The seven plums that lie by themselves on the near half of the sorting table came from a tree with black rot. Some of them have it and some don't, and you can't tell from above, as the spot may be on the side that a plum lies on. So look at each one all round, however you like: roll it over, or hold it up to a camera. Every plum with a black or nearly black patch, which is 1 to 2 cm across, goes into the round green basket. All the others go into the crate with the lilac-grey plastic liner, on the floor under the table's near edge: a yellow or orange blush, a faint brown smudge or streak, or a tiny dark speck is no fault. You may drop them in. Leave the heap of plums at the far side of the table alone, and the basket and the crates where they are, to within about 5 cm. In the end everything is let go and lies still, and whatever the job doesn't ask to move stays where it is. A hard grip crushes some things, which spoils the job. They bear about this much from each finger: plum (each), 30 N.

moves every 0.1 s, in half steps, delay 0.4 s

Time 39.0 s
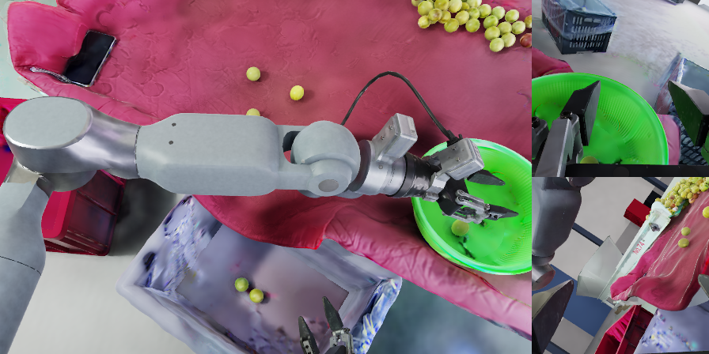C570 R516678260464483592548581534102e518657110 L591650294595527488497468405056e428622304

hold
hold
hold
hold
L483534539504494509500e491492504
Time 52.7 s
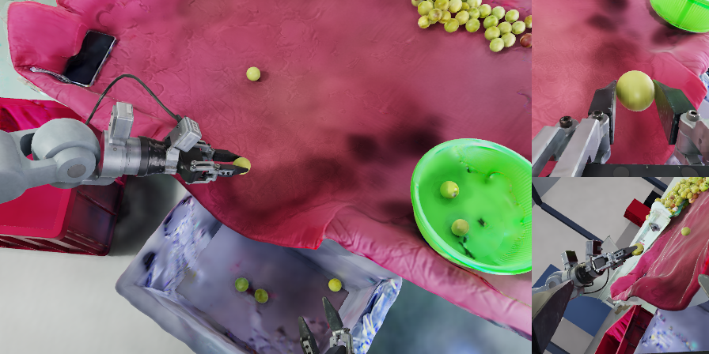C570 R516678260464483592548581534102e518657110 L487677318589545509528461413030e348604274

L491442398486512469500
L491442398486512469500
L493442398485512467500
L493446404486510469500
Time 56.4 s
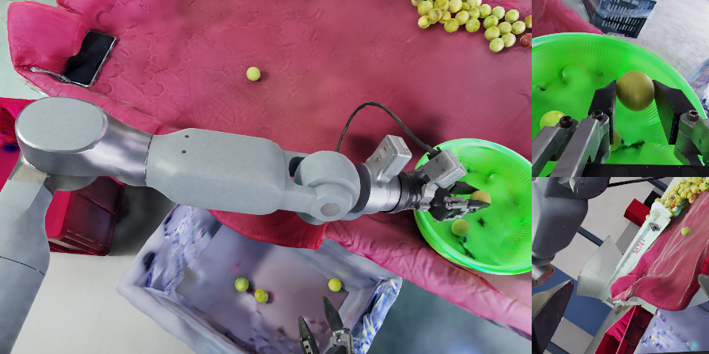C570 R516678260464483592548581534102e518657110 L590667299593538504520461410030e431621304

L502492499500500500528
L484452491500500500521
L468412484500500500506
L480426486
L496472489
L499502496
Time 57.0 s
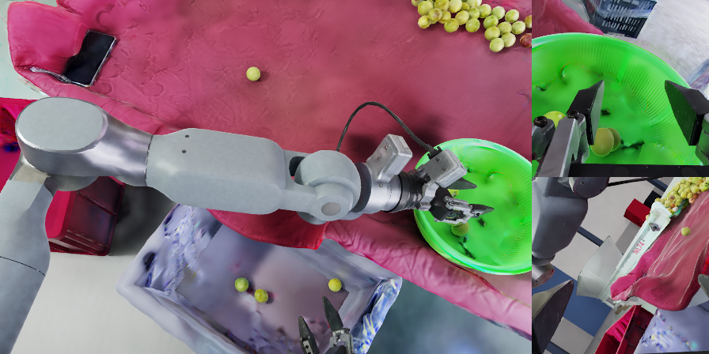C570 R516678260464483592548581534102e518657110 L589666299592538504520461410053e431621304

hold
hold
hold
hold
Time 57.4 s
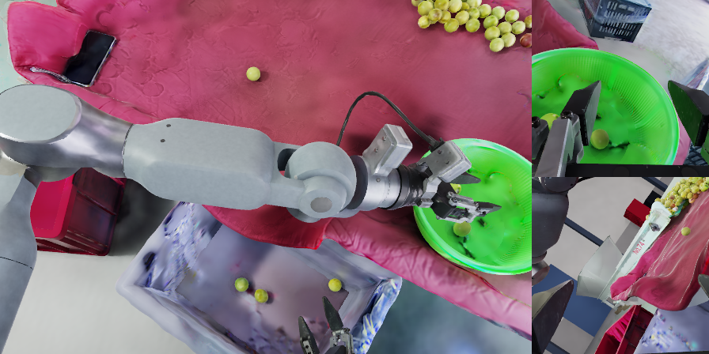C570 R516678260464483592548581534102e518657110 L586655297593537504520461410056e427616305

hold
L493514515503498503500e496496501
L473548557506496511500e484486504
L439588620512494519500e468472506
L396620683517490528500e453458507
L350634724518486536500e446450505
L305630748518484540500e441446501
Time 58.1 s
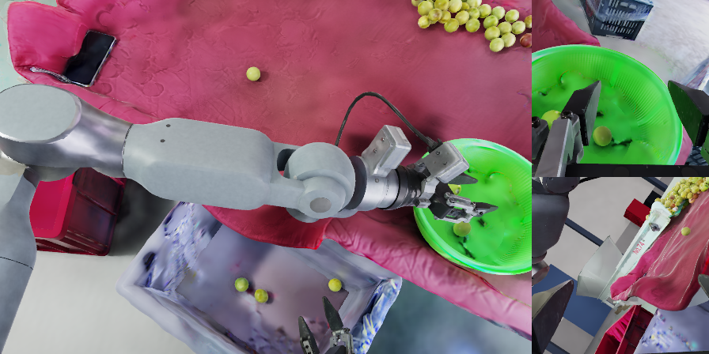C570 R516678260464483592548581534102e518657110 L585658299592540504521462410056e426615306

L373570660511488524500e464466501
L348556658509486524500e463466497
L291562676508486531500e453456494
L330542655509482524500e457470495
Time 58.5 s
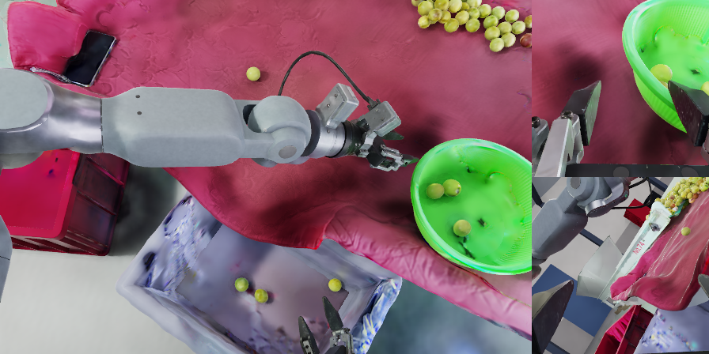C570 R516678260464483592548581534102e518657110 L561682334581557514532477408056e417608307

L335522629508484521500e464474495
L322518611504488522500e465468492
L291514631505480524500e456470491
L367500578504488516500e474482495
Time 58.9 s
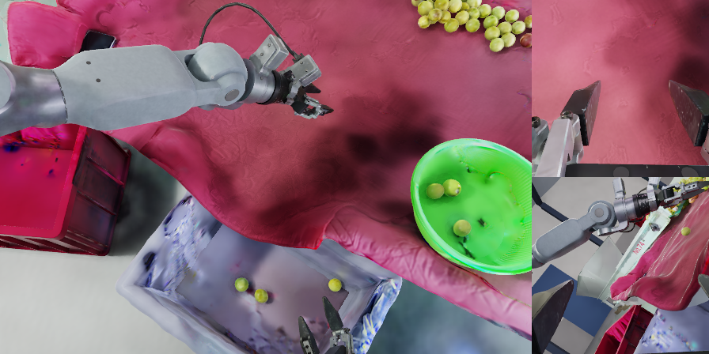C570 R516678260464483592548581534102e518657110 L530695364568569523542488410056e409600306

L457496527502498506500e493492498
L495496504
hold
hold
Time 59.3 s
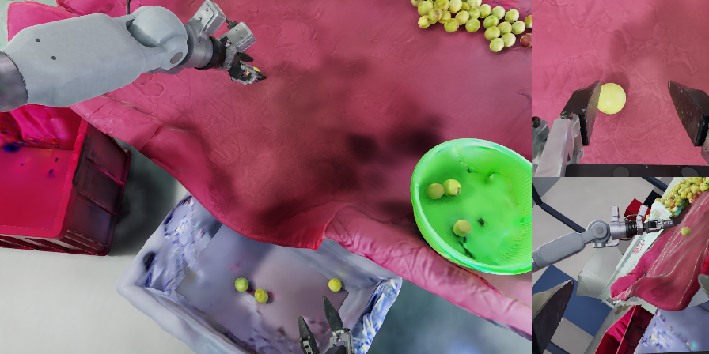C570 R516678260464483592548581534102e518657110 L491700390552578533554499416056e401595305

hold
L503510503
L505520502
L505526502
L505526502
L506526504
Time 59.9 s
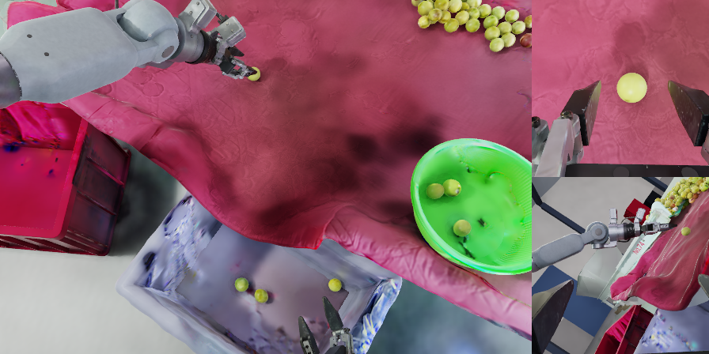C570 R516678260464483592548581534102e518657110 L488699392551579534554501416056e400594305

L506526504
L506524504
L506520504
L505514502
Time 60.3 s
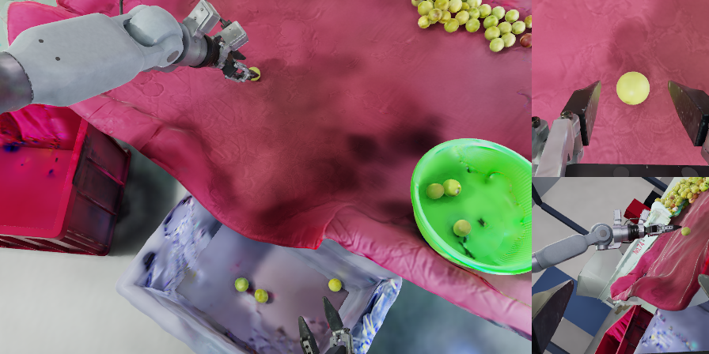C570 R516678260464483592548581534102e518657110 L489704392551579534554501416056e402597305

L505512502499500498492
L507512502499500498492
L507514502500500500494
L507510502
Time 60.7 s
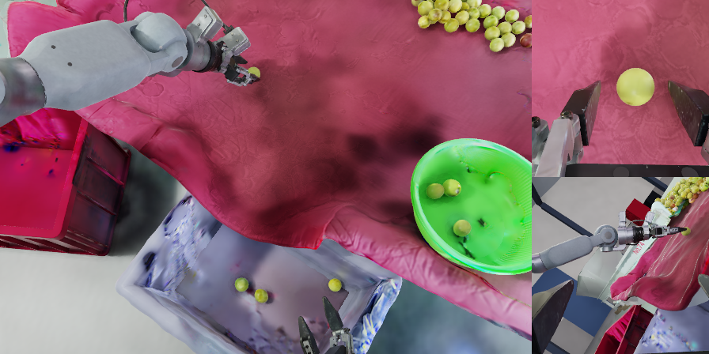C570 R516678260464483592548581534102e518657110 L489708393551579534554501416056e404600306

L505504502499500498477
L503498501499500498477
L503496501501500497483
L502498499501500497494
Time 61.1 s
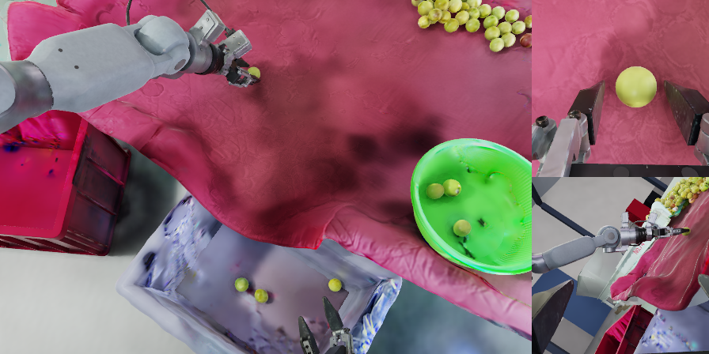C570 R516678260464483592548581534102e518657110 L490711393551579533554501416049e406602306

L503498501500498500494
L503498501500500500494
L502498499500500500504
hold
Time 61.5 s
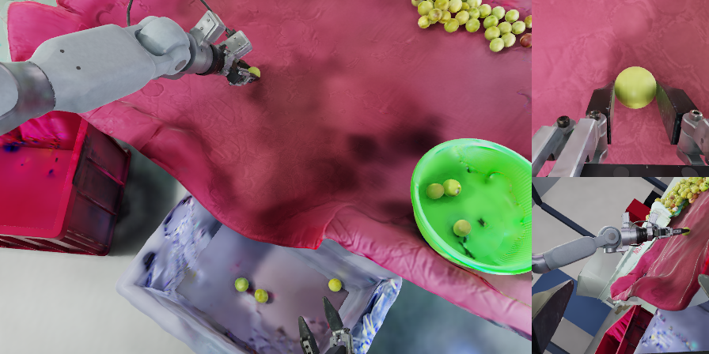C570 R516678260464483592548581534102e518657110 L490712393551579533554500416032e406603306

hold
hold
hold
hold
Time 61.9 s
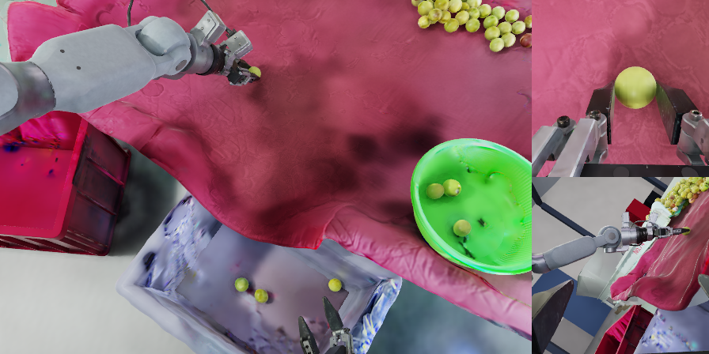C570 R516678260464483592548581534102e518657110 L491712393551579533554500416032e406603306

hold
L499480475499502498500
L499460451
L499442423498506488500
L503438400492512479500
L498440394491514478500
L502438394493514477500
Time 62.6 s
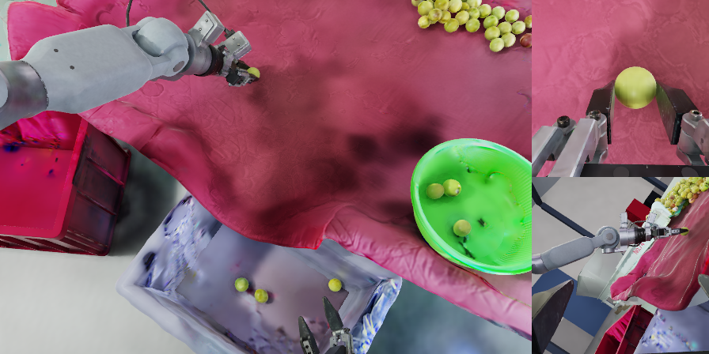C570 R516678260464483592548581534102e518657110 L490709391551579534554500416032e402600305

L500440393492514479500
L498440394492514479500
L501438395493514477500
L498442394493514477500
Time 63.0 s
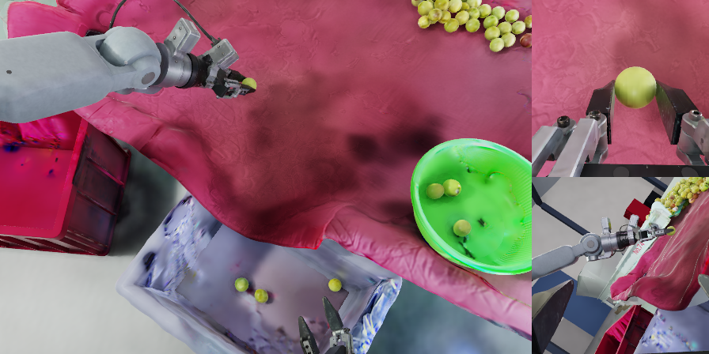C570 R516678260464483592548581534102e518657110 L489696373564572527548490413032e385592300

L498442394492514479500
L497440396492514479500
L497438396493514477500
L497442396493512477500
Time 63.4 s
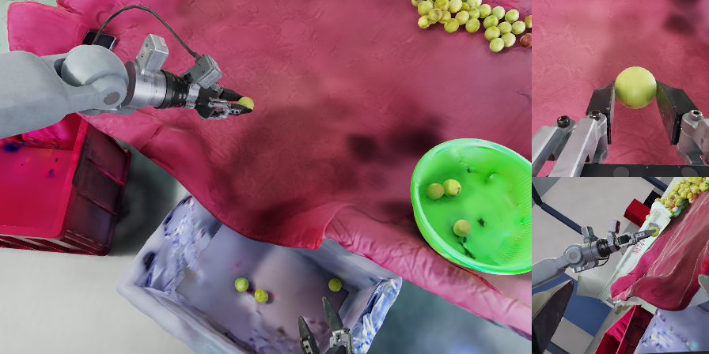C570 R516678260464483592548581534102e518657110 L488684356575563519539481410032e371590293

L497442396492512479500
L498440394492514479500
L497440396494514479500
L495442397493512477500
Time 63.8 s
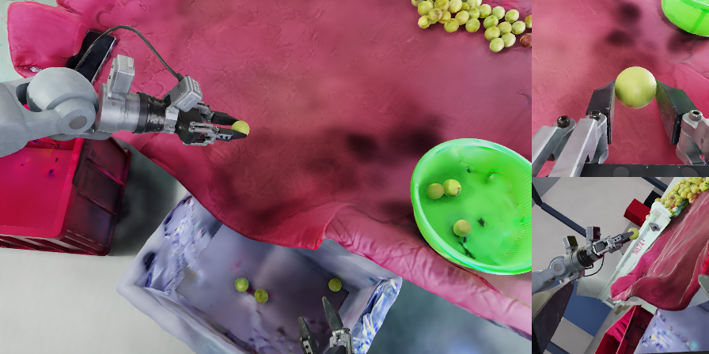C570 R516678260464483592548581534102e518657110 L487670333586550508526470408032e356592281

L495440397493512477500
L496442394494514479500
L497440396494514479500
L495440397491512478500
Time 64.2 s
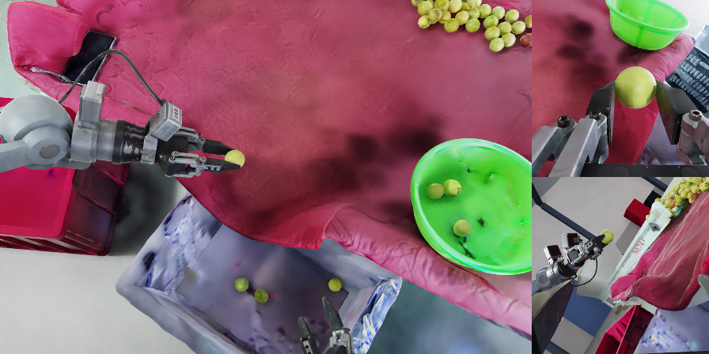C570 R516678260464483592548581534102e518657110 L486658313593536498512462408032e345597269

L495440397491512478500
L496440394492514479500
L496444401495512481500
L495446408495512481500
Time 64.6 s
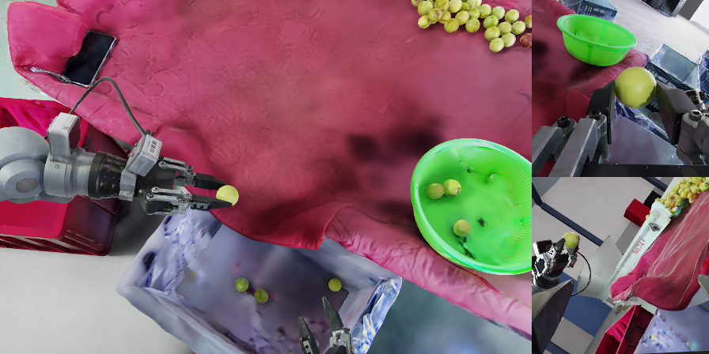C570 R516678260464483592548581534102e518657110 L485645293597520489498457410032e337604257

L496468446498508488500
L499492481
hold
hold
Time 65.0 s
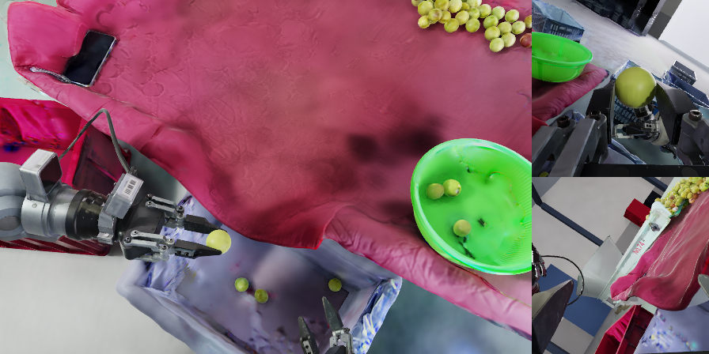C570 R516678260464483592548581534102e518657110 L484635275598507481486454412032e333610246

L500502500523500493500
L500502500549500488500
L499502498561500487540
L499500498567502485540
L502496499541502489540
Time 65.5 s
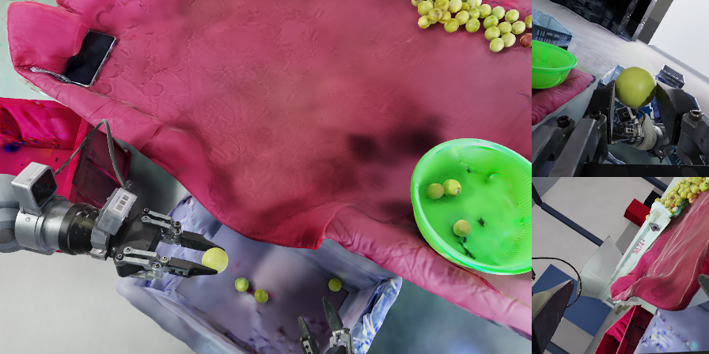C570 R516678260464483592548581534102e518657110 L484631269597501478480458411032e332612243

L500500500509500496532
L500504500500500500520
L500502500498500501510
hold
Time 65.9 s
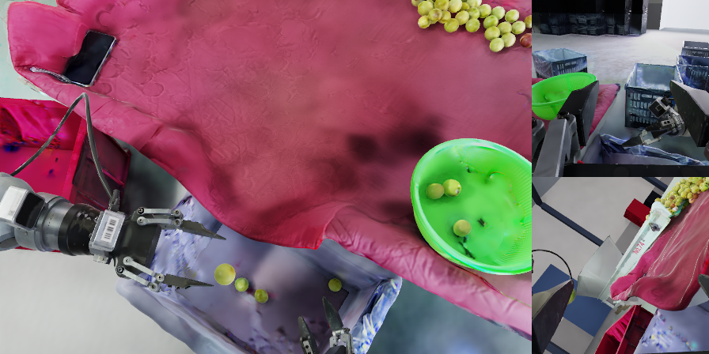C570 R516678260464483592548581534102e518657110 L483630268597502478478498403059e332612242

hold
hold
hold
hold
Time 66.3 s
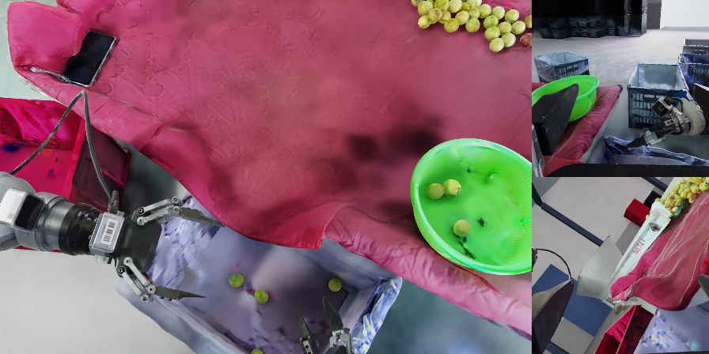C570 R516678260464483592548581534102e518657110 L484630268597501478478502403090e332612243

hold
hold
hold
hold
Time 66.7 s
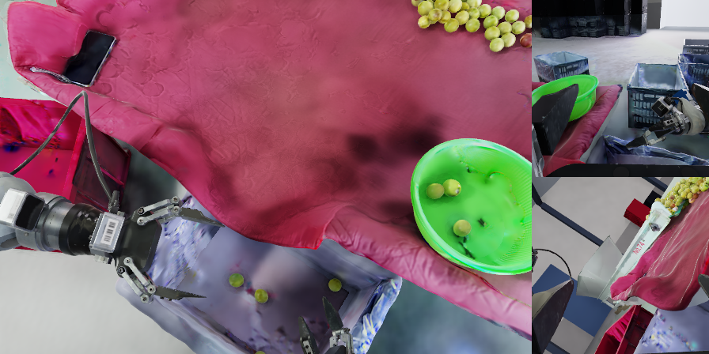C570 R516678260464483592548581534102e518657110 L484630268597501478478502403090e332612243

hold
hold
hold
hold
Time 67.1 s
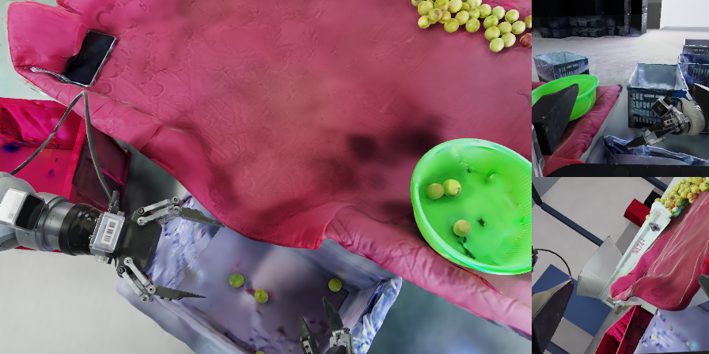C570 R516678260464483592548581534102e518657110 L484630268597501478478502403090e332612243

hold
hold
hold
hold
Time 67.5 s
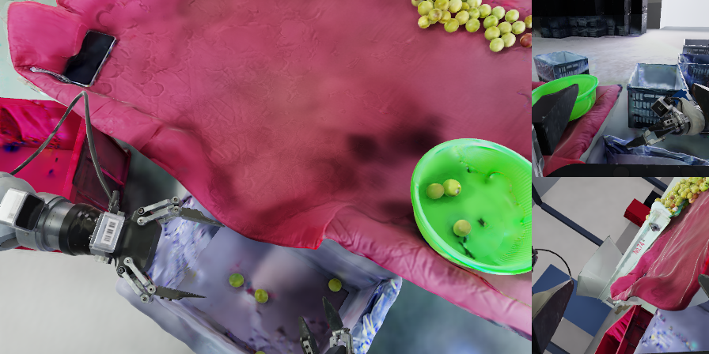C570 R516678260464483592548581534102e518657110 L484630268597501478478502403090e332612243

done
